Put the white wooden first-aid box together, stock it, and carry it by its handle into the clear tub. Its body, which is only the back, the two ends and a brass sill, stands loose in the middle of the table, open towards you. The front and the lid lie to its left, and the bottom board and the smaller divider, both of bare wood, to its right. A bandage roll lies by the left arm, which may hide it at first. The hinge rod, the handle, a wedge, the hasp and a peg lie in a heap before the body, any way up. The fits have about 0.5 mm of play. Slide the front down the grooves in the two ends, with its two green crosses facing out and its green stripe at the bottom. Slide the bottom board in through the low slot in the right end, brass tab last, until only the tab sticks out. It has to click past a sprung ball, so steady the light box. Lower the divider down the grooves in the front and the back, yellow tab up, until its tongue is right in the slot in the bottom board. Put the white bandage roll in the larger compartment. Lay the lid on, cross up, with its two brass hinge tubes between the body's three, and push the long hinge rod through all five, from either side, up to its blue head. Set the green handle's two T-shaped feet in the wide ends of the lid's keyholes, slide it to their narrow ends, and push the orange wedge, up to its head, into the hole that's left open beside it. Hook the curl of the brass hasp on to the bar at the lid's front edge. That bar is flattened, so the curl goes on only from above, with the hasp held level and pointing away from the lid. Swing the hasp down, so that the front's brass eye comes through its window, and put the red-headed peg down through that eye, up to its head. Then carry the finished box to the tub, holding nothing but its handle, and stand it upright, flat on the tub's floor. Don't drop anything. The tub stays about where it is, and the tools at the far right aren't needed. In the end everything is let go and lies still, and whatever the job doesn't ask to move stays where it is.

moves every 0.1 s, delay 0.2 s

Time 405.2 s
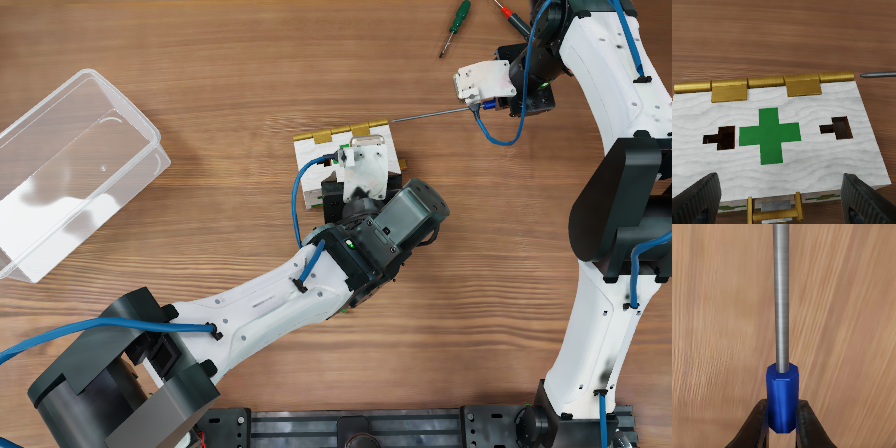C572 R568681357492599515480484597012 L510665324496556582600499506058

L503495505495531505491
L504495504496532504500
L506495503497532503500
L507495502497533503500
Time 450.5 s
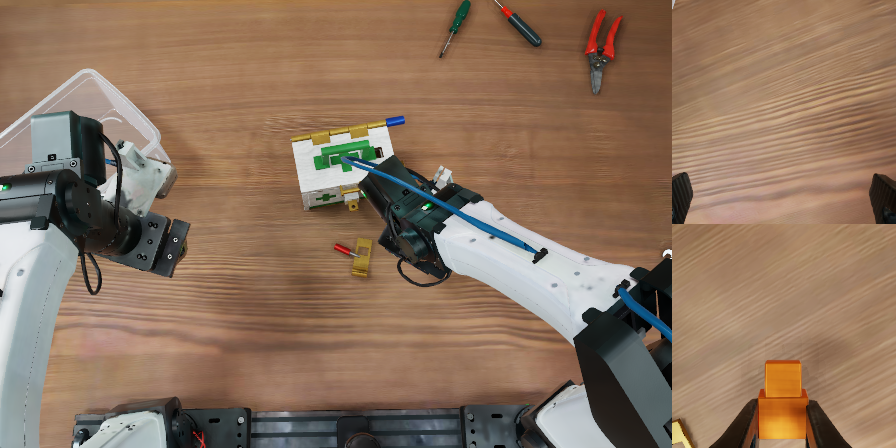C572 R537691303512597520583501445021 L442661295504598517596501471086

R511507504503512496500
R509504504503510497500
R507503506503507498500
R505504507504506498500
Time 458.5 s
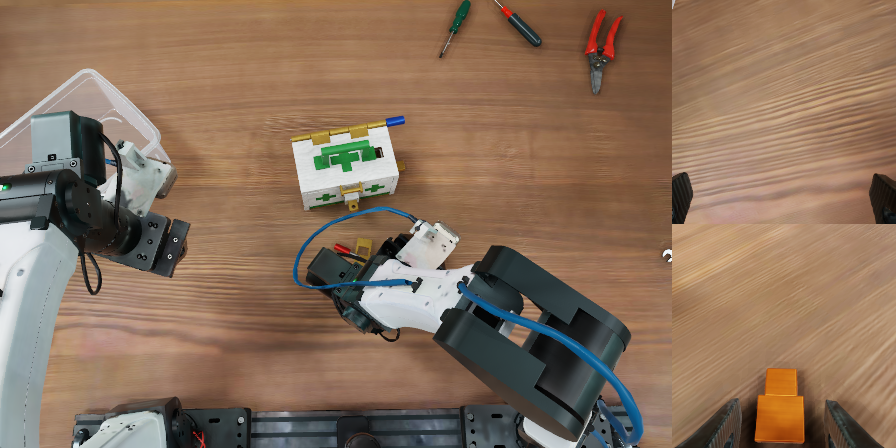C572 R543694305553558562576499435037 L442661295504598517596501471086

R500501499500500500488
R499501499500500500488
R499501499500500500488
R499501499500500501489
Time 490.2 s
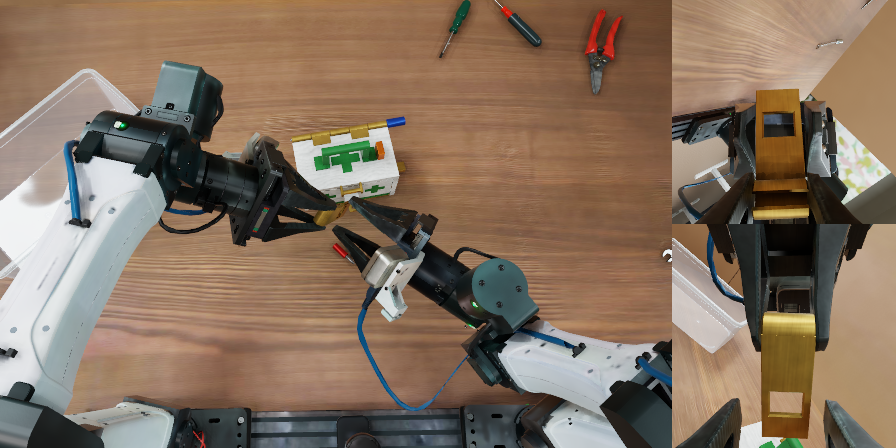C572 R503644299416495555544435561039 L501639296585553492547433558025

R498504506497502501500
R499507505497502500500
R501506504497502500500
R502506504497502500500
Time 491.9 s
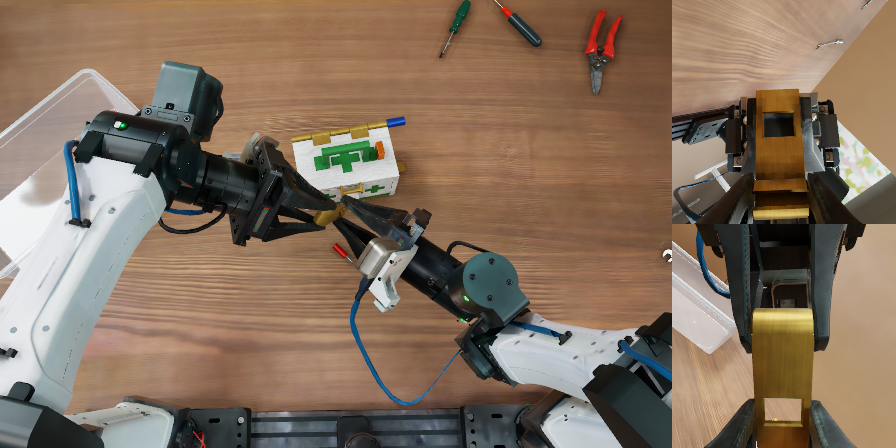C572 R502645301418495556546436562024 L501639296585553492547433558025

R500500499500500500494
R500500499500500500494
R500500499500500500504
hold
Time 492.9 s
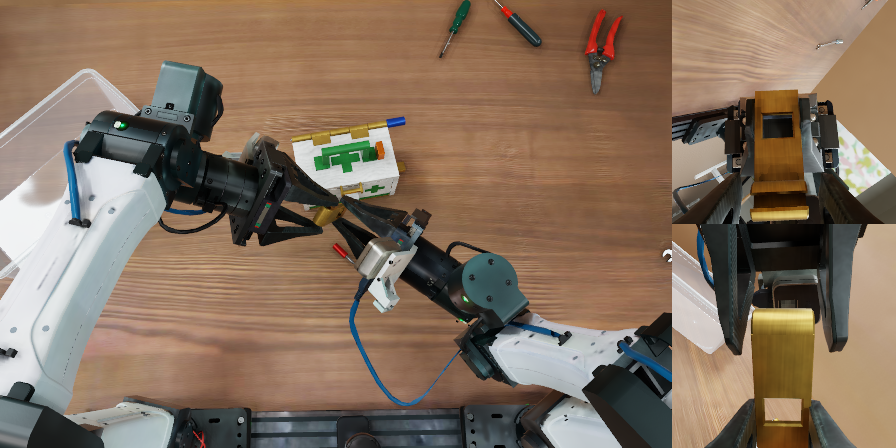C572 R502645301418495557546436562024 L501639297585553492547433558037

hold
L493495501
L486491501
L488493502
L490494502503501499500
L491495501
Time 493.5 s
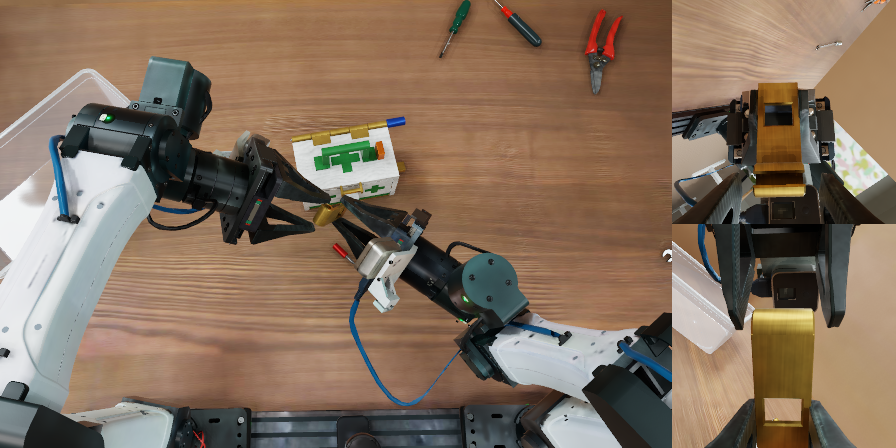C572 R502645301418495557546436562024 L497637297584553493546434559037

L490494501
L492495501502502499500
R502501500 L497497501502502499500
R504501500 L500499500502502499500
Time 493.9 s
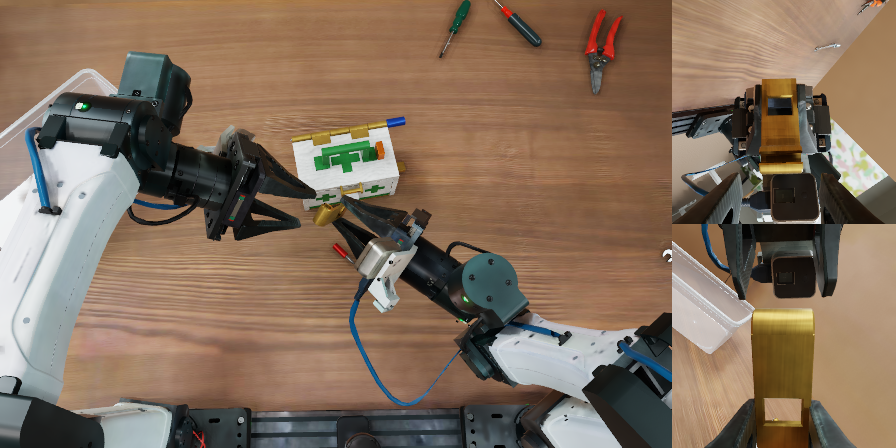C572 R502645301418495557546436562024 L494635297584553493546434559037

R506501498 L501500499
R507500496
R507498498
R506496498
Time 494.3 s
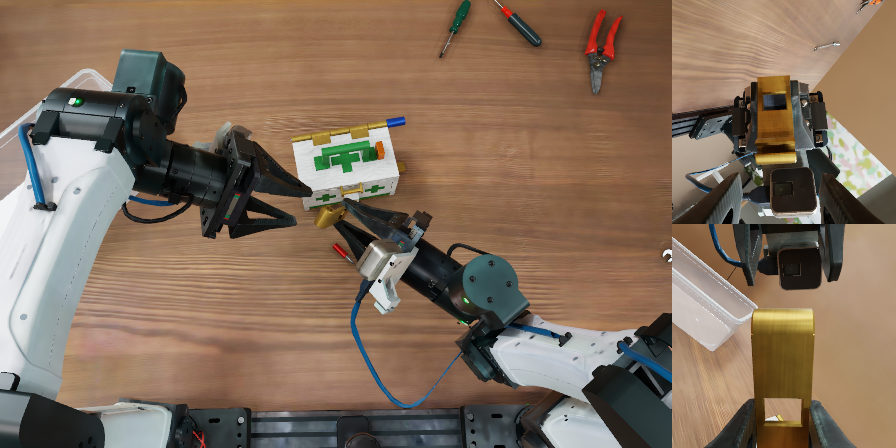C572 R503647300418496557546437562024 L494635298584553493547433557037

R506497498
R505497498
R503498499
R502497500
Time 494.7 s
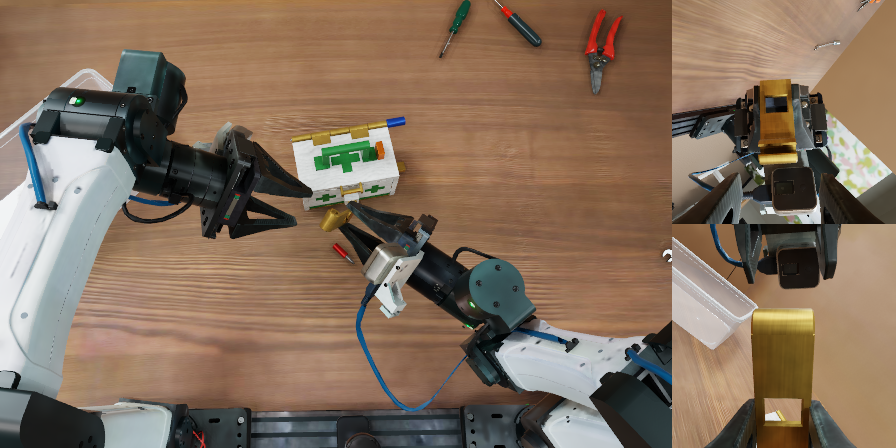C572 R504646300418496557546437562024 L494635297585553493547433557037

R502497501
R502497501
R502497501
R502497500
R501498500
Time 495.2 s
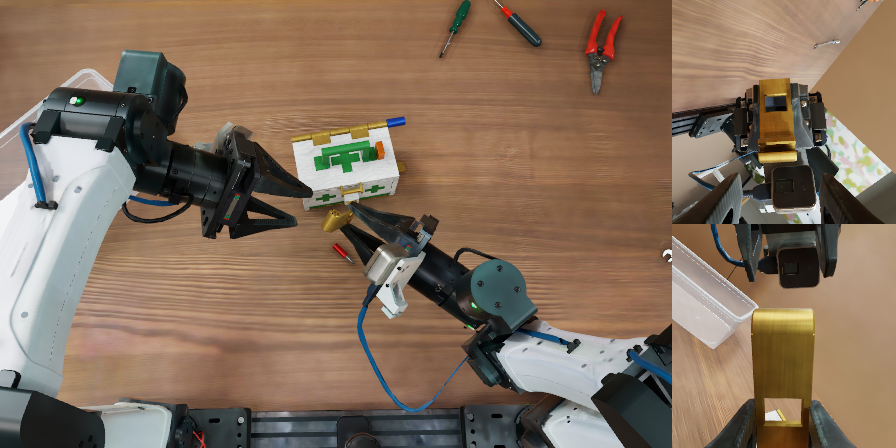C572 R504646300418496557546437562024 L494635297585553493547433557037

hold
hold
hold
R499502500497502499500 L497502500502501501500
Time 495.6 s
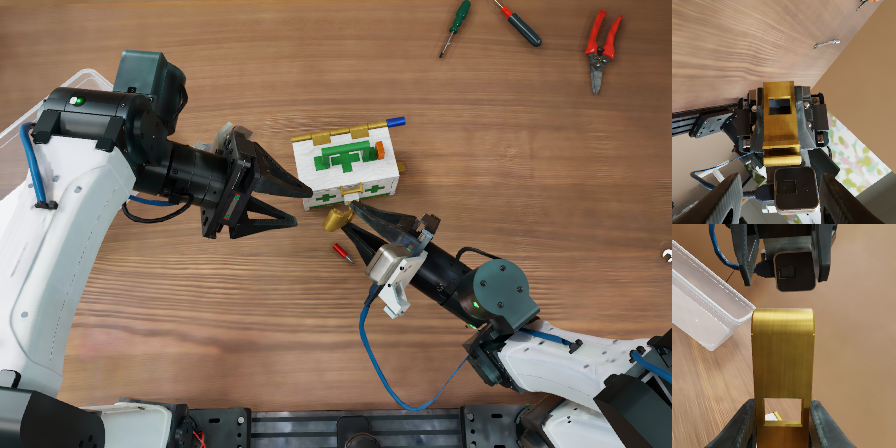C572 R504645300418495556546436562024 L494635297585553493547433557037

R499503500495503499500 L494503500504501503500
R498504501490506498500 L486508500509503507500
R498506503486510497500 L479512500513504511500
R499503506484513498500 L473516500518506515500
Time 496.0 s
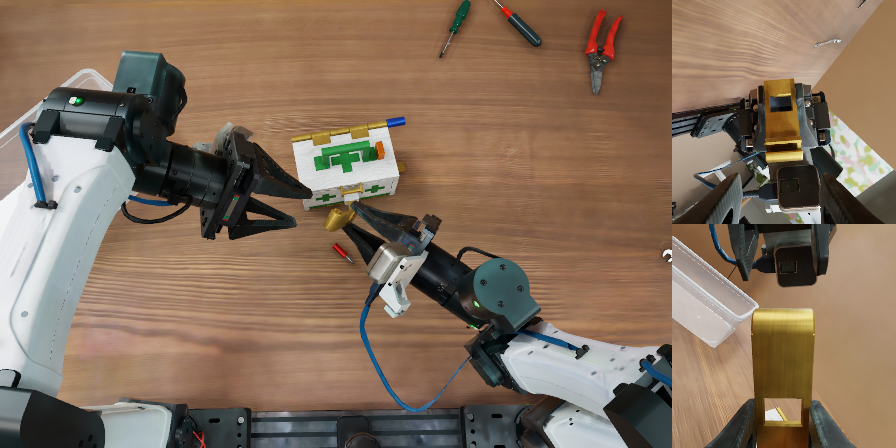C572 R505648299418501558545439565024 L493635297584554493548432556037

R500496511485516499500 L470517499520507517500
R499492514485518500500 L468518496521508519500
R499490514485519501500 L467519494520509520500
R499491514484519501500 L466522493518510521500
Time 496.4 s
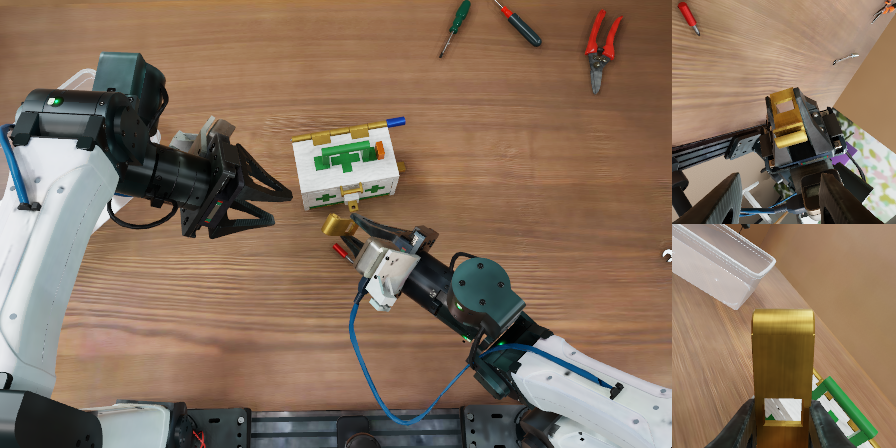C572 R505654299426522564548451572024 L485639299576565499559431541037

R500492513484519500500 L465524493517511522500
R499491513484519501500 L464524492516511522500
R498489512485519501500 L464523492516512523500
R498489512485519501500 L463523494516512523500
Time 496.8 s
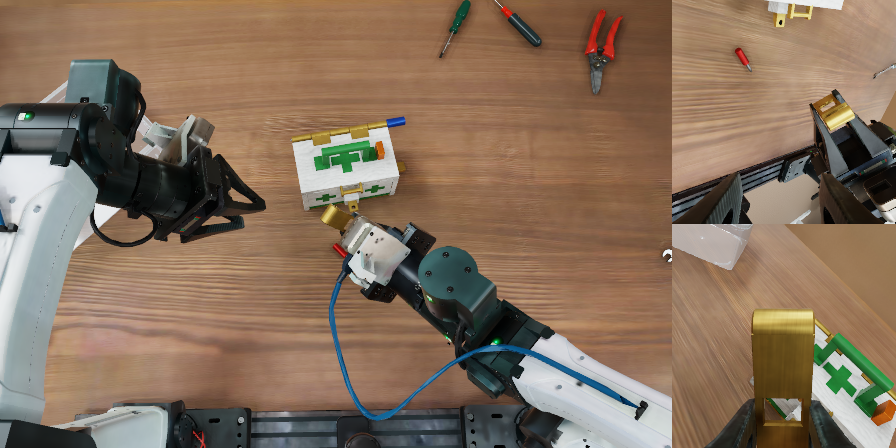C572 R506658301440541568558463573024 L476644298564577504574437524037

R497492511484518500500 L463523495515513524500
R496497511483518500500 L462523495513513524500
R495499510483517500500 L462523494512513525500
R495499510483517499500 L461522494510513525500
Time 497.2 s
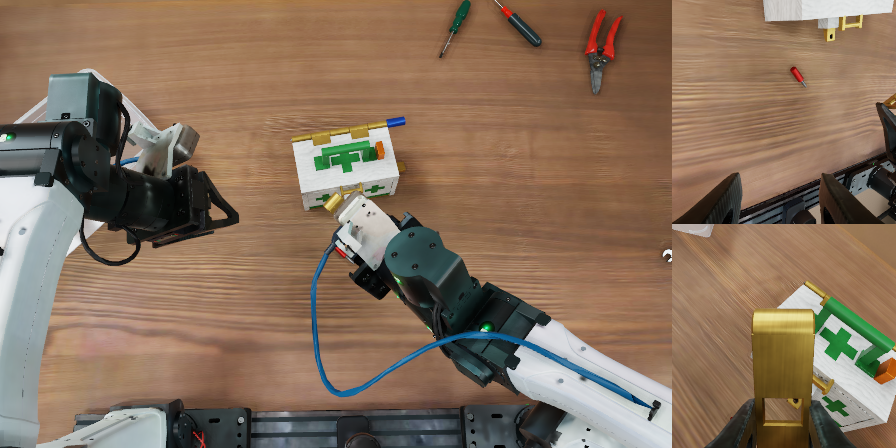C572 R507659304454558567569475568024 L466649297549587510587450505037

R496499510483517499500 L461522493509513526500
R495499510484517499500 L460522494508514526500
R495500510484517499500 L459521493507514526500
R495501510483517499500 L460520493505514526500
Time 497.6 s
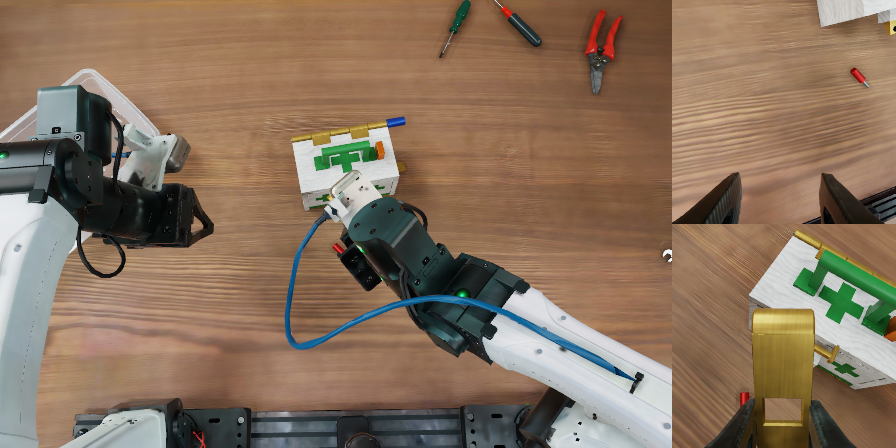C572 R508663305468575558578486561024 L457654297531594514595470489037

R495502510483517499500 L462519493504513525500
R495503510482517499500 L468515494503510521500
R494504509482516499500 L473512493502508517500
R493505508482515499500 L481508494501505512500
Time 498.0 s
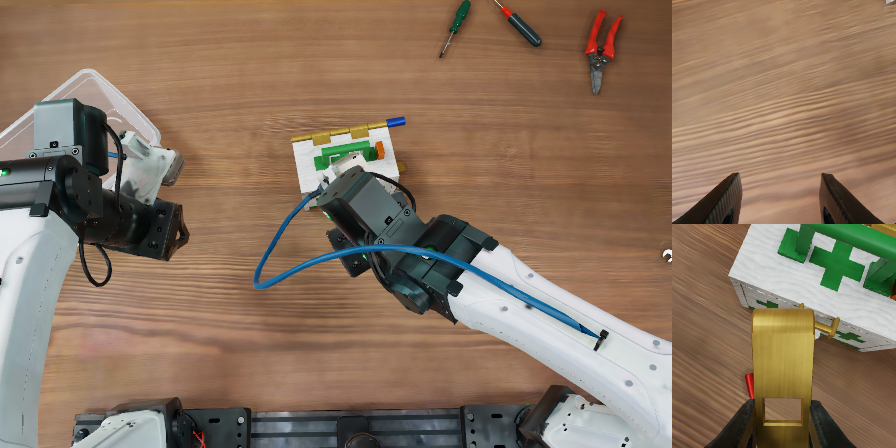C572 R509665306482587545587493549024 L448659297514598517596491475037

R493506507482515499500 L487505494500502509500
R494506507481515499500 L490504495500500506500
R494507507481515498500 L492503495501500505500
R494508507483513499500 L493503496501499505500
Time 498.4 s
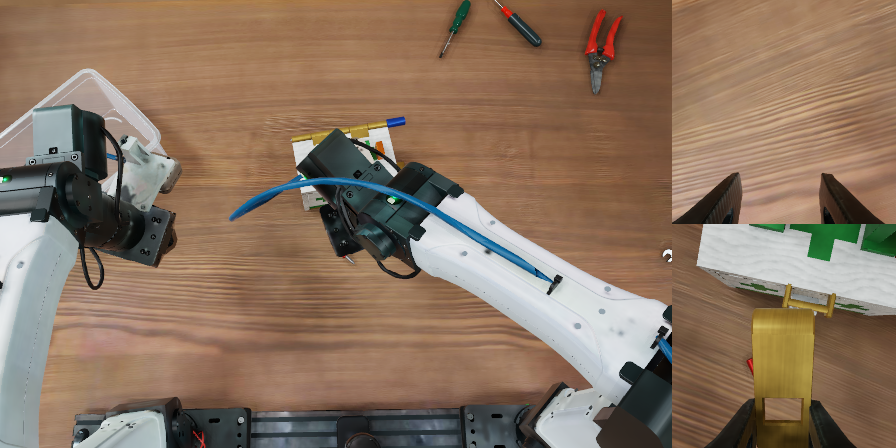C572 R509668307492596527594498534024 L445660296508598517595497470037

R494509507485511499500 L493503496501499504500
R496509505489508499500 L495503497500499503500
R498509505493505500500 L497502498
R500508504496502500500 L498501499
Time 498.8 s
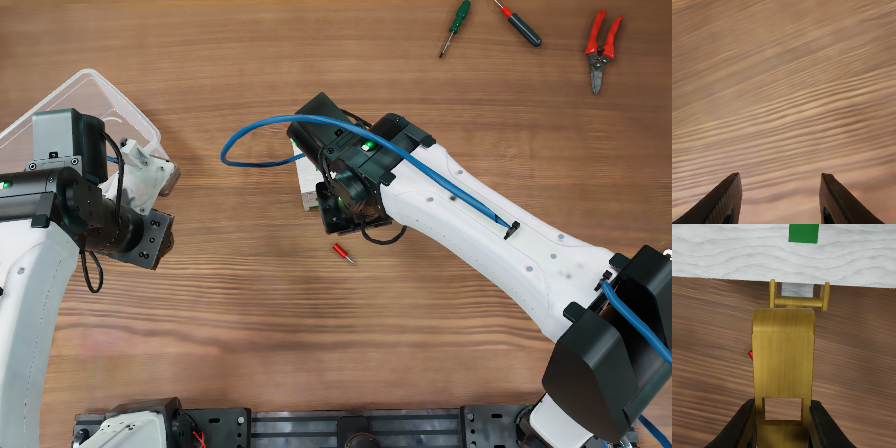C572 R509670309497599512598501522024 L443661295505598517596500470037

R501507504
R503509504498500498500
R502510503498499498500
R502510502498499497500
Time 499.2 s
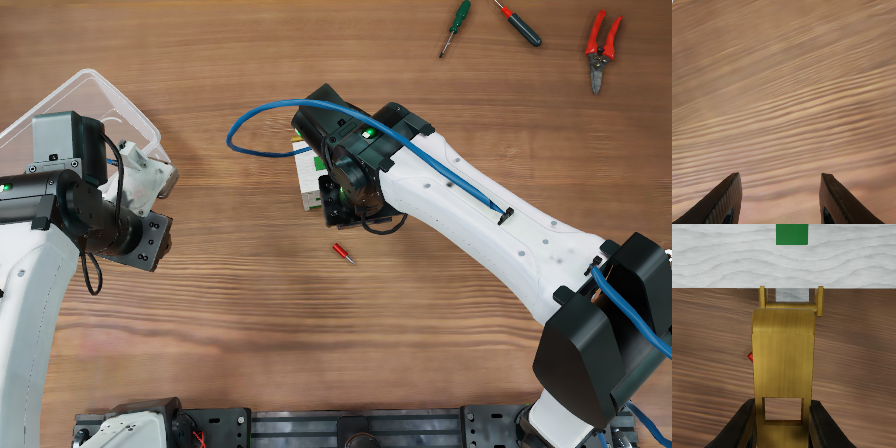C572 R510671309495599509598503518024 L443661295504598517596501471037

R501511501498498497500
R501510500498498497500
R501510500498498497500
R501510500498498497500
R501510500498498497500
R501508501498498498500
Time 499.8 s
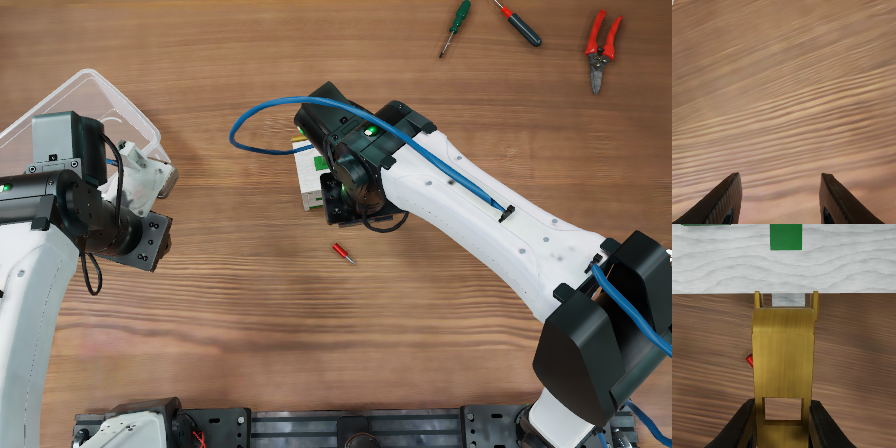C572 R510672310496599509598503518024 L443661295504598517596501471037

R501503501
hold
hold
hold
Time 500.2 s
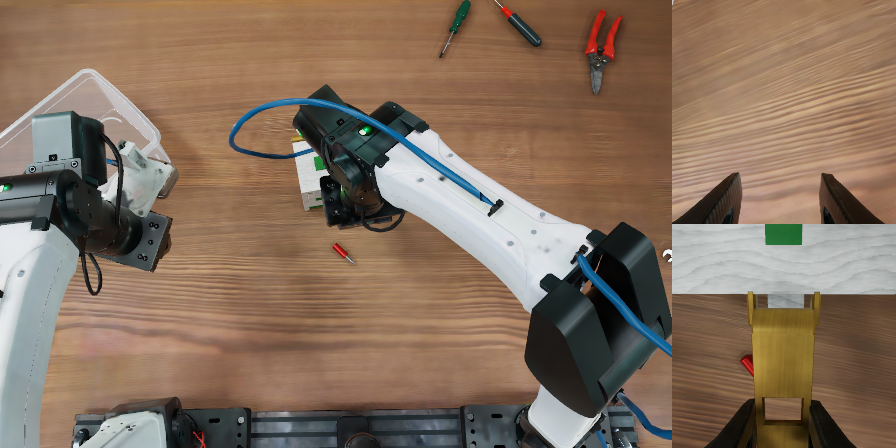C572 R511674310497600507598501519024 L443661295504598517596501471037

hold
hold
hold
hold
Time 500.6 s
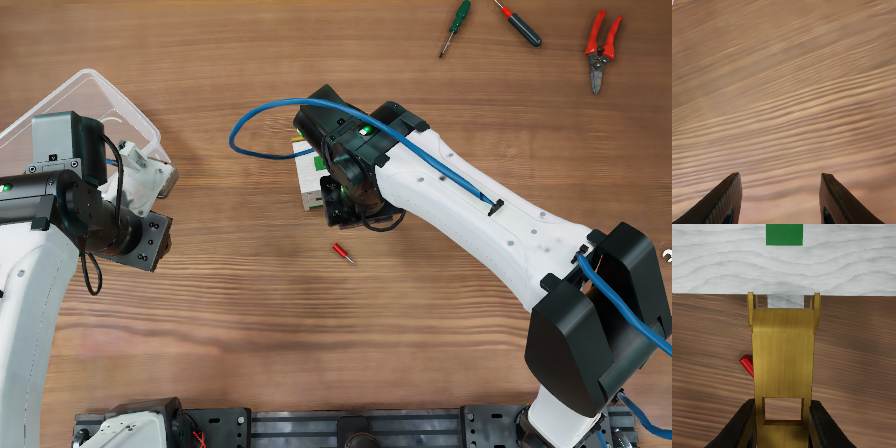C572 R511674310497600507598501520024 L443661295504598517596501471037

R499499501
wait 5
R500502500
R501503499500501499500
R501504499
R501505499499501498500
R501506499
R501506500499501498500
R500505500
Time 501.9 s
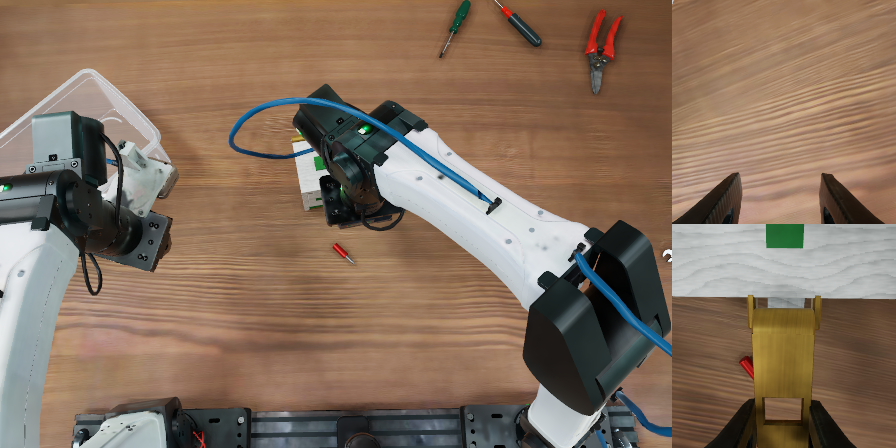C572 R511675310498600506598501520024 L443661295504598517596501471037

R500506500499501499500
R501506499
R501506499499500498500
R501505499
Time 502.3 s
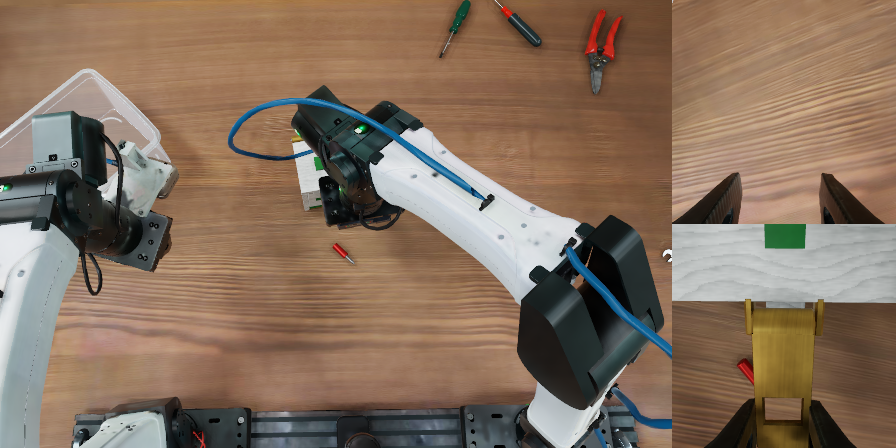C572 R511677310499600506598500520024 L443661295504598517596501471037

R501504499
R501502499
R501502499
R500502499
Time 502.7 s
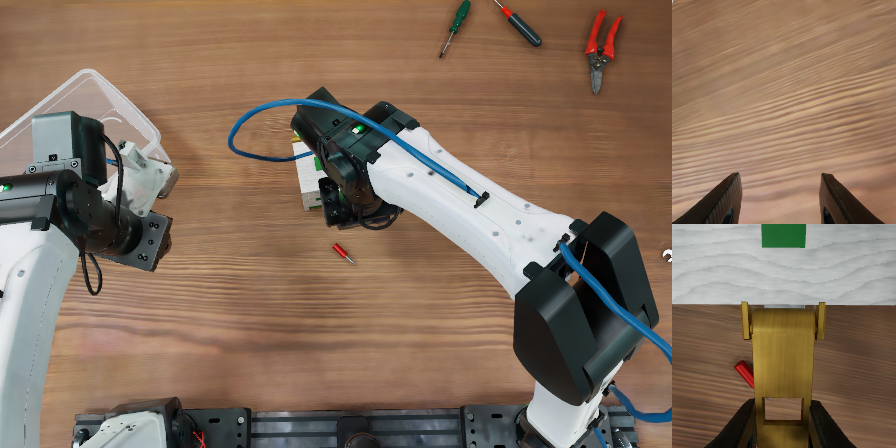C572 R511677310500600505598499520024 L443661295504598517596501471037

R501502499
R501502499
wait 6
R501501499
hold
R499502498502500500506
R498503498504500501500
R499504498510500503500
R498506498515500505500
R499507498519500505500
R500508498520500504500
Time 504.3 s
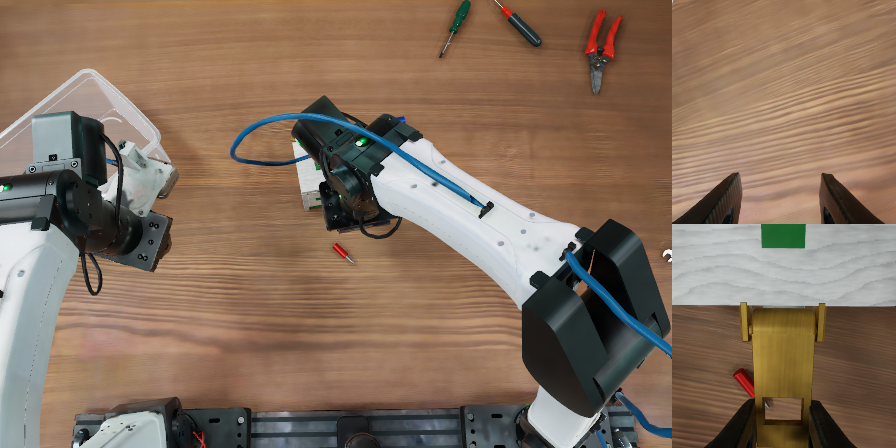C572 R510679311496599516598500520024 L443661295504598517596501471037

R501508498521500503500
R502507498521500503500
R502507498521500503500
R502507498521500503500
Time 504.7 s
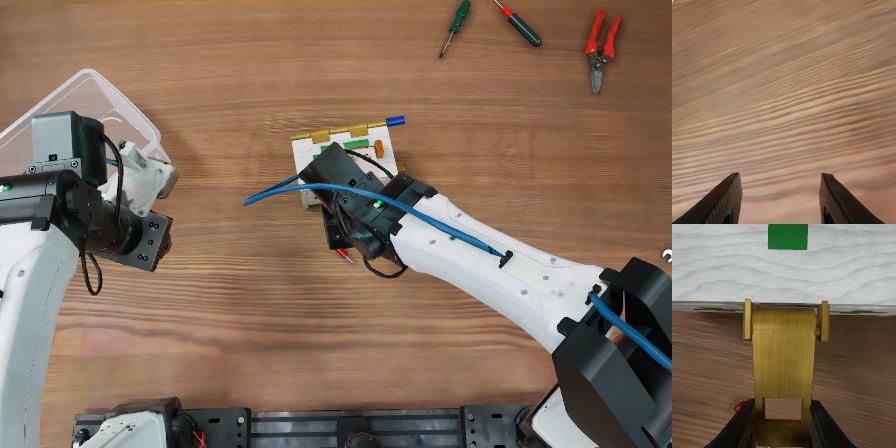C572 R509681312491591541598501520024 L443661295504598517596501471037

R502506499521500503500
R503506499520500503500
R503506499520500502500
R503505499520499501500
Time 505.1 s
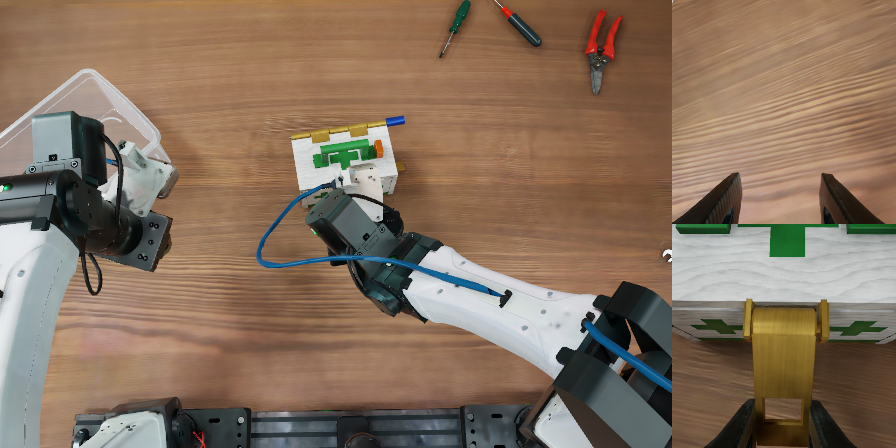C572 R509683314486575565598502519024 L443661295504598517596501471037

R504506501521499500500
R504506502521500499500
R504506502521501499500
R504505503522501499500
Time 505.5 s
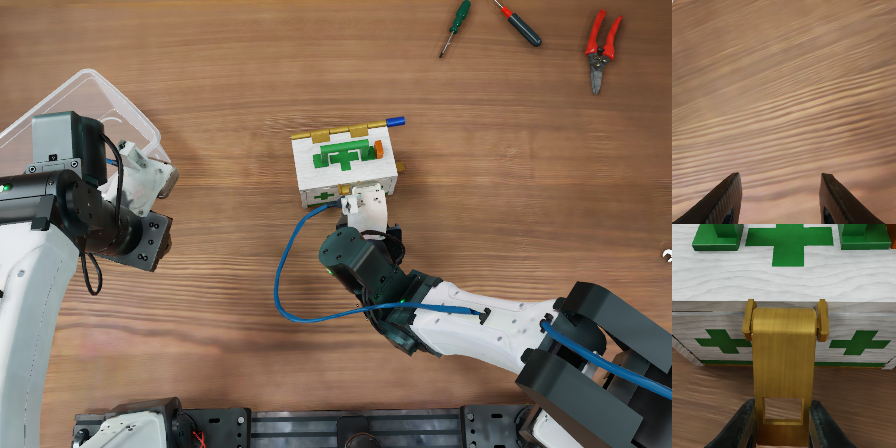C572 R508684315481555581598504521024 L443661295504598517596501471037

R504505503521501499500
R504505503519502498500
R504504501514502497500
R503503501510502497500
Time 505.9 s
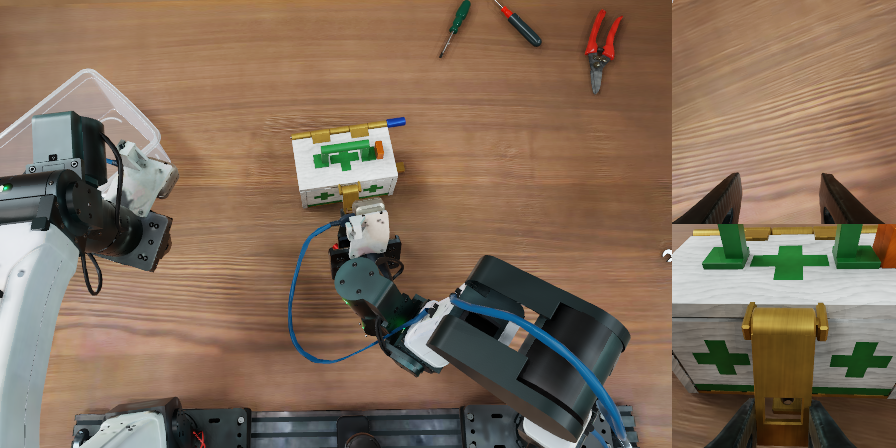C572 R508685317479531593598503521024 L443661295504598517596501471037

R503501500506501497500
R502500499503501497500
R501500499501500497517
R500500499501500498517
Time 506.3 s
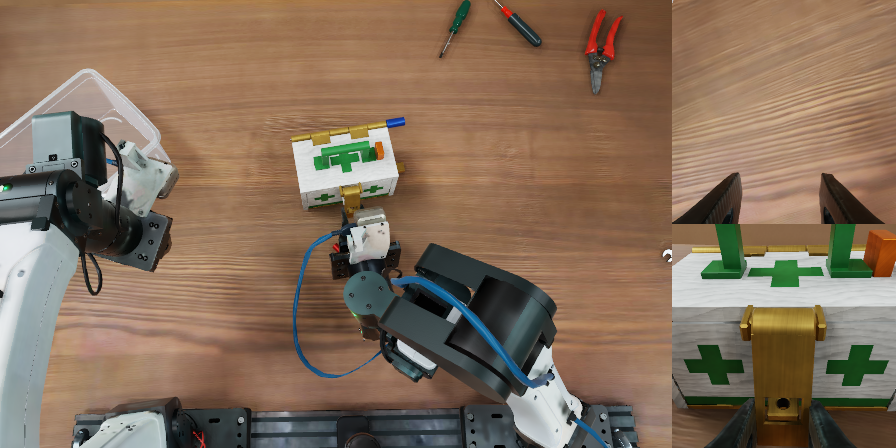C572 R509685317480523595598501520024 L443661295504598517596501471037

R500500499500499498510
hold
R498499499
R498499499
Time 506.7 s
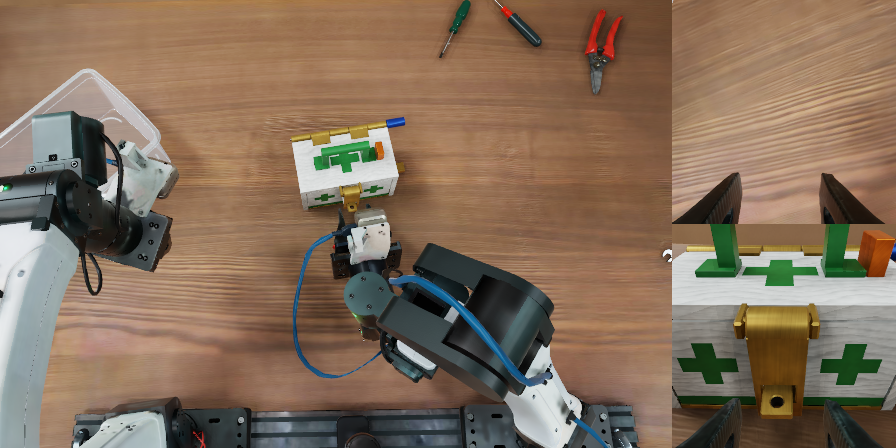C572 R510686317481523596598499519039 L443661295504598517596501471037

R498499499
R498499499
R498498500
R498498500
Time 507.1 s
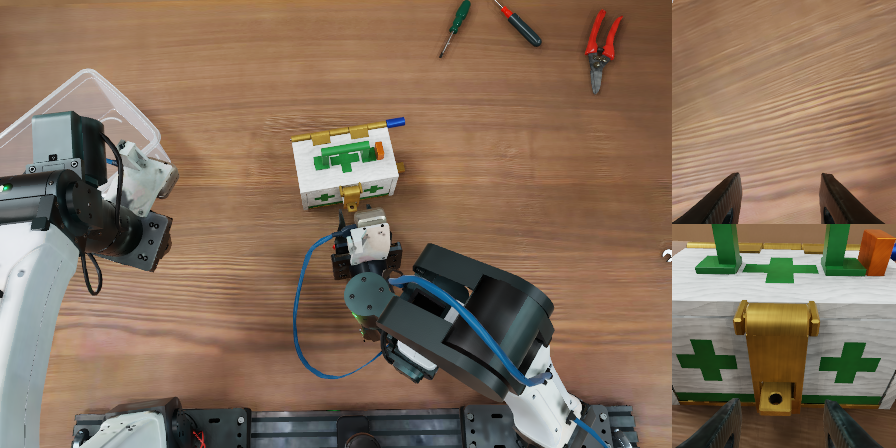C572 R510686317481523595598498520039 L443661295504598517596501471037

R498498500
R498498500
R498498500
R499497500
R499497500
R499497501
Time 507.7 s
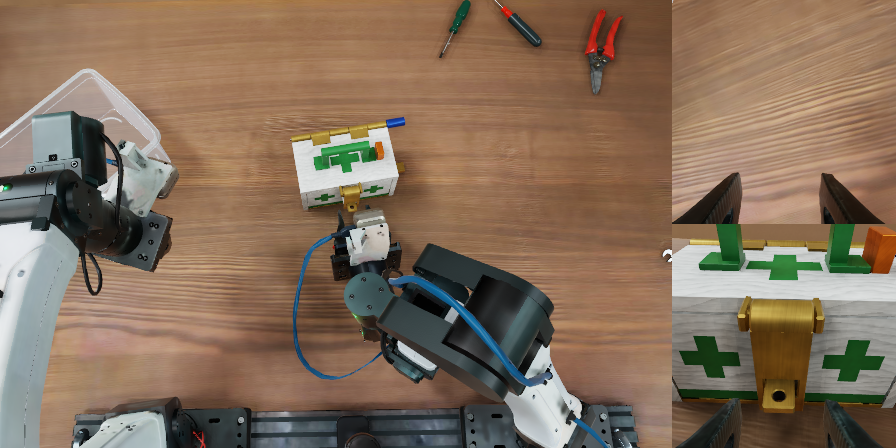C572 R509686317480523595598498521039 L443661295504598517596501471037

R499498501
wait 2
R500498498
R501497496
R502496490
R504496485
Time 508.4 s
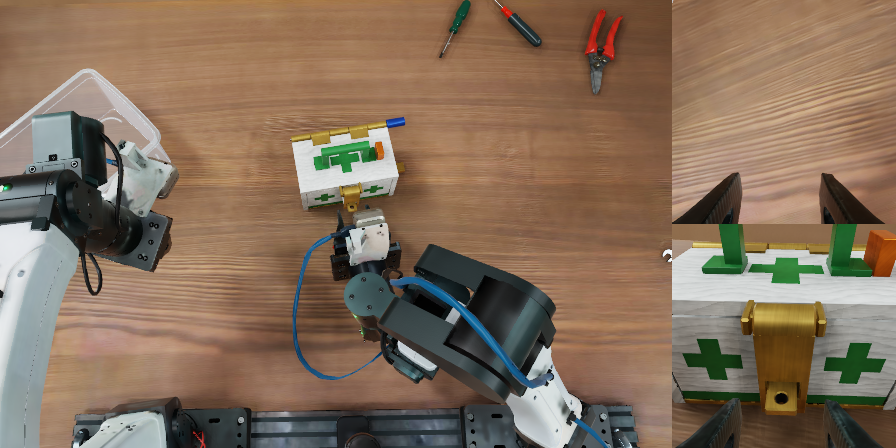C572 R509685317480523595598499521039 L443661295504598517596501471037

R506496482499500500500
R508496483498499499500
R508497486495495498500
R506498489493491497500
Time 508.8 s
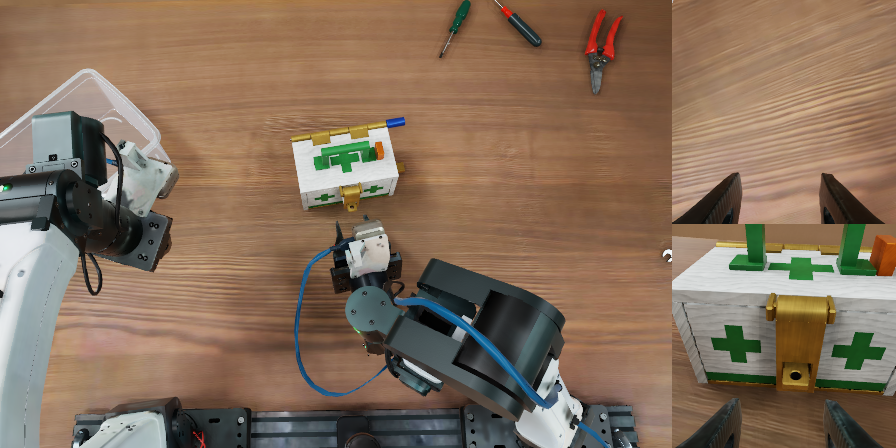C572 R509684311476525594597497525039 L443661295504598517596501471037

R500499489491486498500
R497501489489483497500
R497502490489482496500
R495501489489480496500
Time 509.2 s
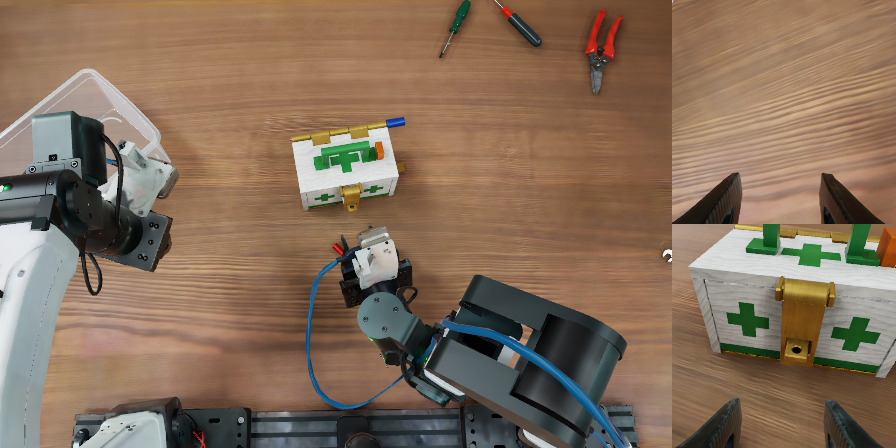C572 R510684306467536588593495537039 L443661295504598517596501471037

R494502489489480496495
R494502488490481497495
R494501490492484498492
R495502490493484497495
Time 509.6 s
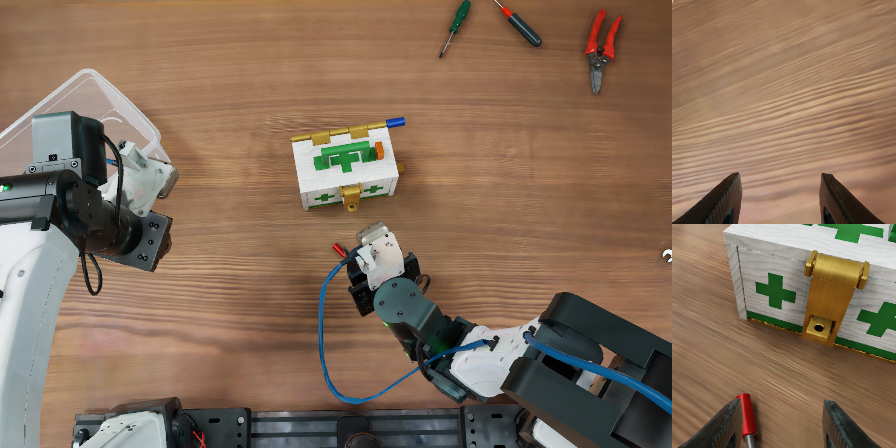C572 R509684302455548575584496554036 L443661295504598517596501471037

R496503491492484496500
R496501494494488498500
R494497498497490500500
R494496500498492501500
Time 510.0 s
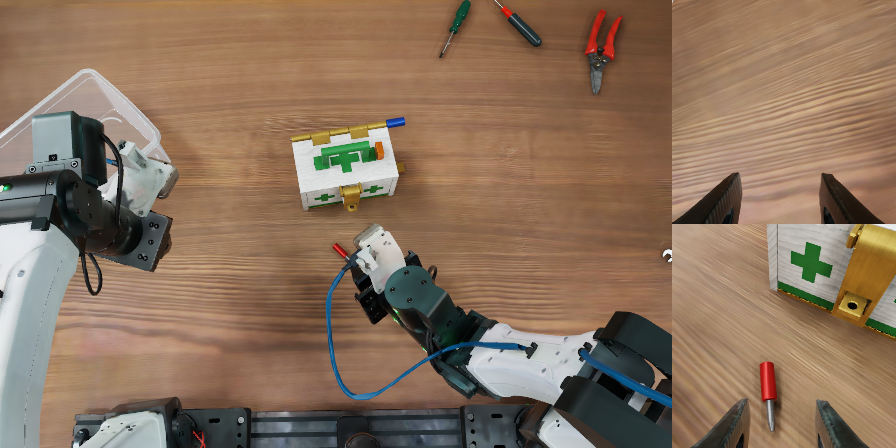C572 R509687298448557563576498565031 L443661295504598517596501471037

R495496503499495500500
R495494505500497501500
R495493508
R496493509
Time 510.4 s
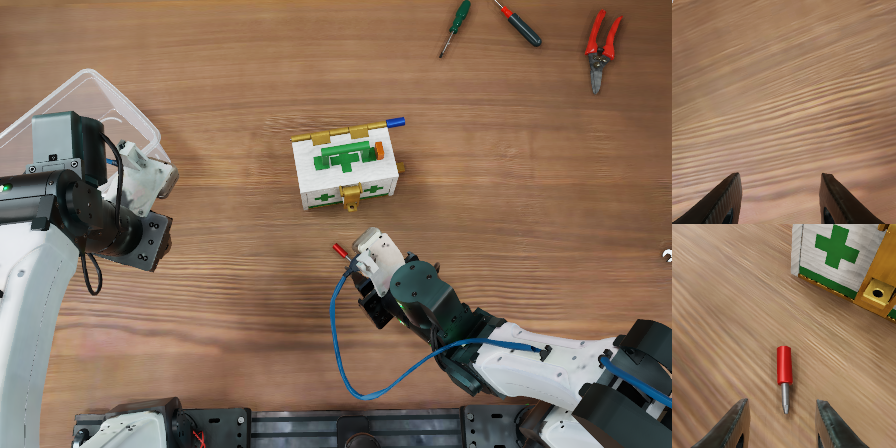C572 R509687295444560557571499570031 L443661295504598517596501471037

R496494509
R497494509
R498496507
R499499504
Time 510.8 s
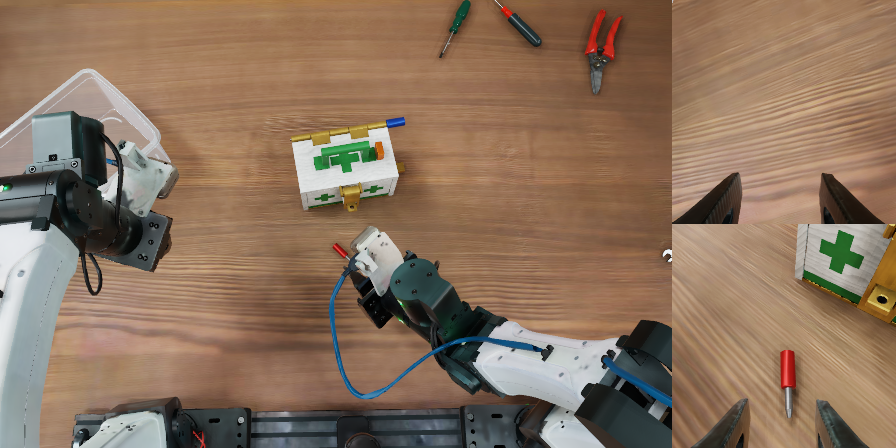C572 R508686296443559557571500571031 L443661295504598517596501471037

R500501502
hold
R500502500
R500502500
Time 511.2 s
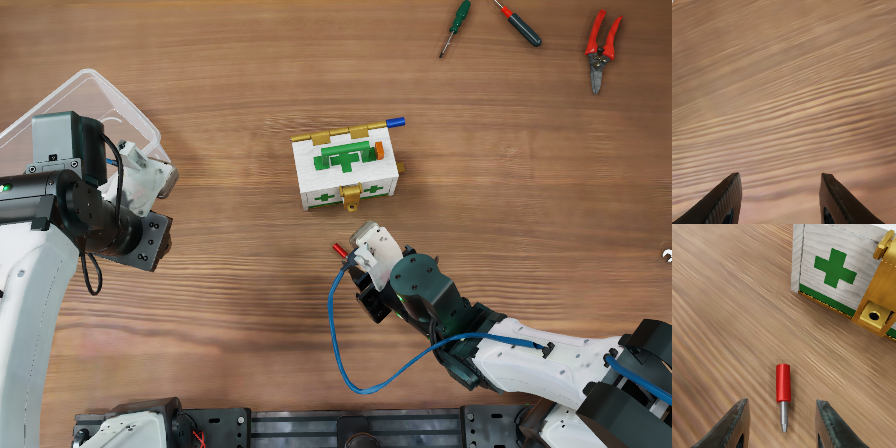C572 R508685297443558558571500570031 L443661295504598517596501471037

R500502500
R500502500
R501502499
hold
hold
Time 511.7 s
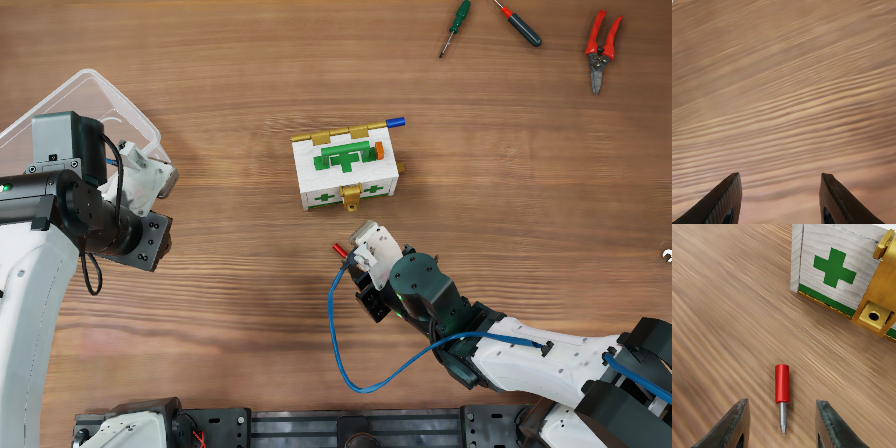C572 R508685298443558558571500570031 L443661295504598517596501471037

R499503501
R497506503
R493510507500499500500
R489511511
R488514512501498501500
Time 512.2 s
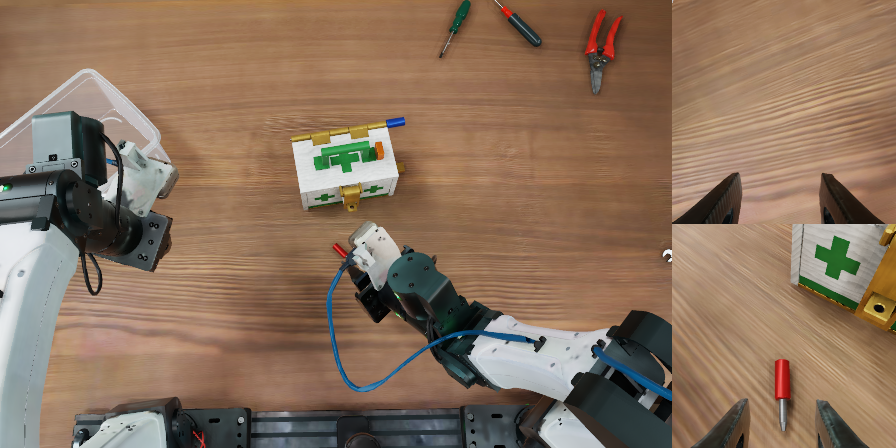C572 R507688298443559557571500571031 L443661295504598517596501471037

R489515511
R491513508
R493510506500498500500
R495505505
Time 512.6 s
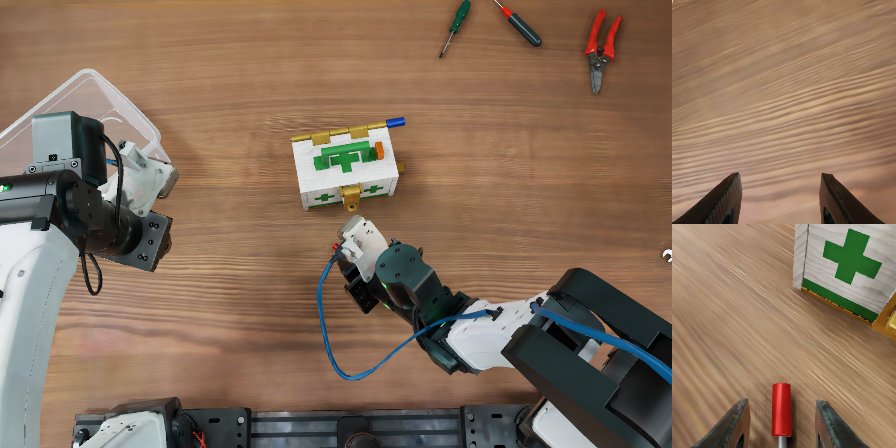C572 R503693302443559557570500571031 L443661295504598517596501471037

R496502504
R498502501
hold
hold
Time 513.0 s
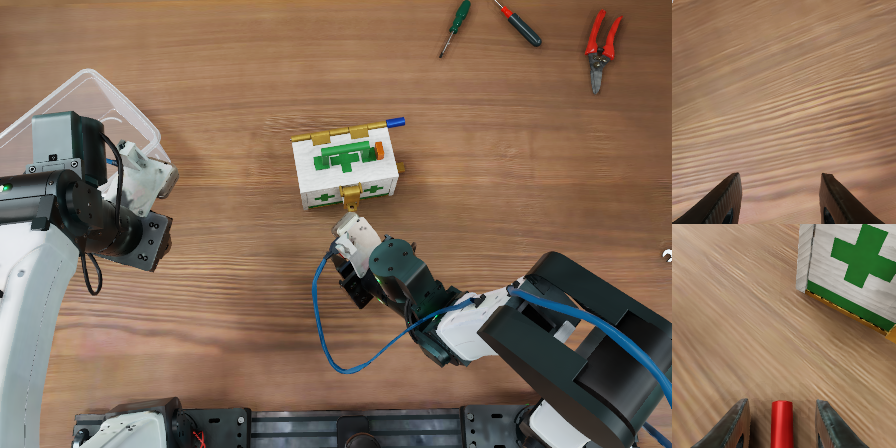C572 R501694303442559556569500572031 L443661295504598517596501471037

R501502499
hold
R501501499
R501502499
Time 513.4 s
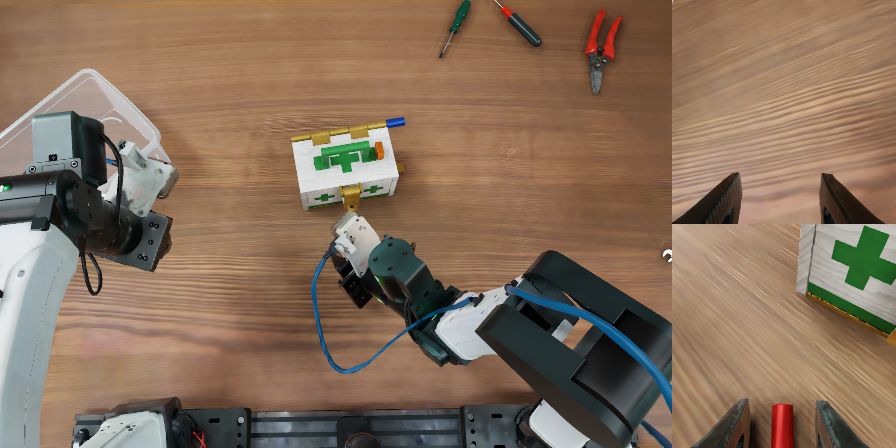C572 R501694303441558556569500572031 L443661295504598517596501471037

R501501499
R501501499500500500494
R501501499500500500494
R502502499500500500488
R502501499500500499488
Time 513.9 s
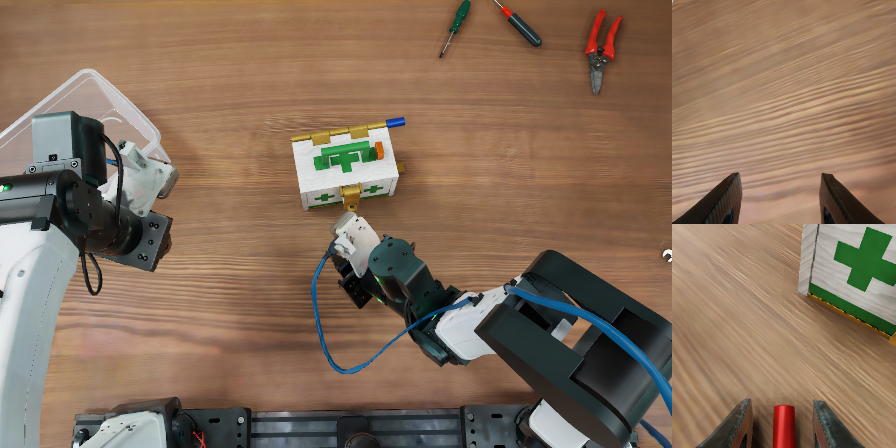C572 R501694303441558556569500573026 L443661295504598517596501471037

R502502499500501499489
R503501499500501499491
R502501499499501499493
R502502498499500499495
